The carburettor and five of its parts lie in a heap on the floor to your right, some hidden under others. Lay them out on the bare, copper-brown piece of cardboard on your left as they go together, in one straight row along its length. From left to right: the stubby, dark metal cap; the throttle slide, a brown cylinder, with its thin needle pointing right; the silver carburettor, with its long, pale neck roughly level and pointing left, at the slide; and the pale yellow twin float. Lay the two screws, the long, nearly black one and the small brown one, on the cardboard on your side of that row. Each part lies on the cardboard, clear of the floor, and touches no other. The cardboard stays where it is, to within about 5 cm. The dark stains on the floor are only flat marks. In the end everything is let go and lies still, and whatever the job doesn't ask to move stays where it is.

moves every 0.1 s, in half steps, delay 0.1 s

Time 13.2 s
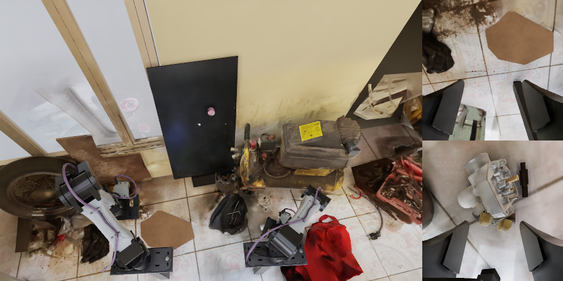C557 R570852329497588548591522466078 L401783336498591541600500505087

R496502498
hold
hold
hold
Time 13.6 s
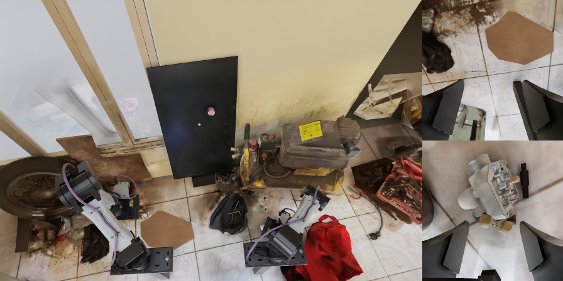C557 R569852329497588548591522465078 L401783336498591541600500505087

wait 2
R502500500500500500460
R502500500500500500460
R515494515502500496460
R529486533507500493460
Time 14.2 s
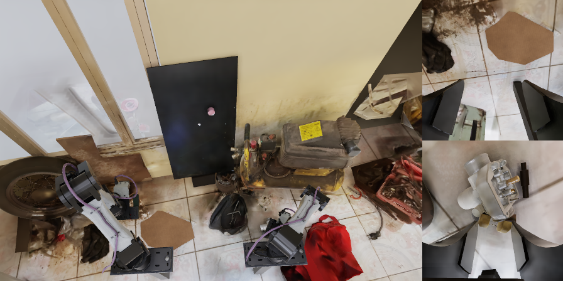C557 R569852329497588548591522465050 L401783336498591541600500505087

R527478531507500493460
R526470528507500495460
R524454526507500495490
R522438526507500495490
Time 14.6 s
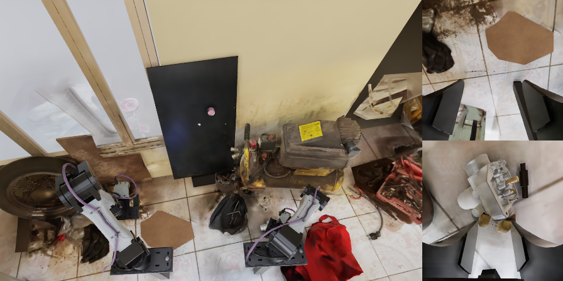C557 R570850329497588547591522465050 L401783336498591541600500505087

R524416528507500495490
R529402533511500491490
R525426530511500491490
R522456526511500491490
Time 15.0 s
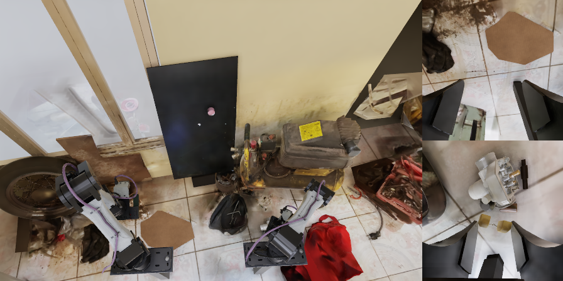C557 R569841329496589546591523465050 L401783336498591541600500505087

R515482515507500495490
R505488507504500496490
R502490502
R498492498502500498490
R495492493
R495494493
R495492493
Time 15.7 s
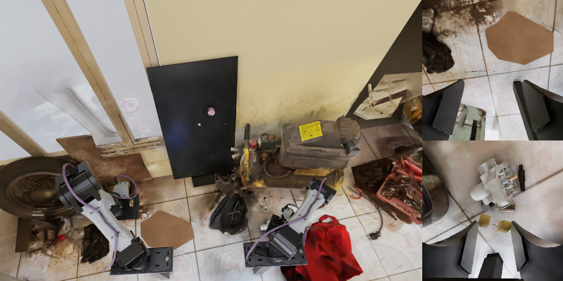C557 R570839329496589546591522465050 L401783336498591541600500505087

R498492498
R500490500
R502490502
R502490502
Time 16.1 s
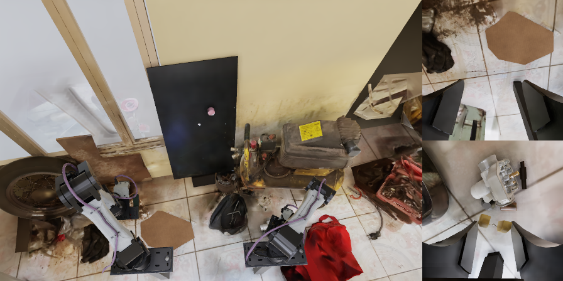C557 R569839329496589546591522465050 L401783336498591541600500505087

R502492502
R502494502
R502496502
hold
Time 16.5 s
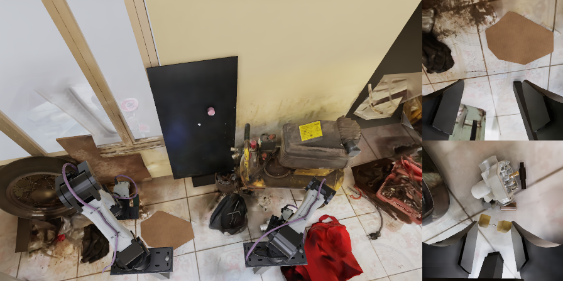C557 R569838329497588547591522465050 L401783336498591541600500505087

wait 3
R511494513502500498490
R524488528504500496490
R487462529502494498490
R453438530498488500490
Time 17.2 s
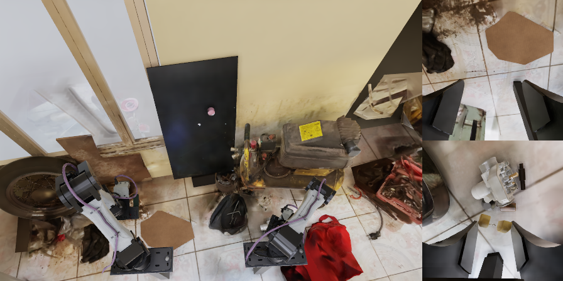C557 R569837329497588547591522465050 L401783336498591541600500505087

R429438530496486502490
R431456532498492500490
R440472537500500498490
R469480533502506496490
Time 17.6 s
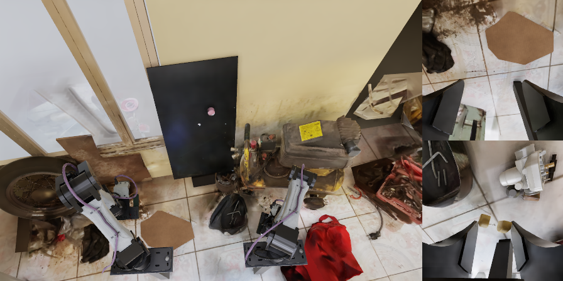C557 R554830329489591541595522477050 L401783336498591541600500505087

R465484533502508498490
R455488536502508500490
R434488536502502500490
R449488536
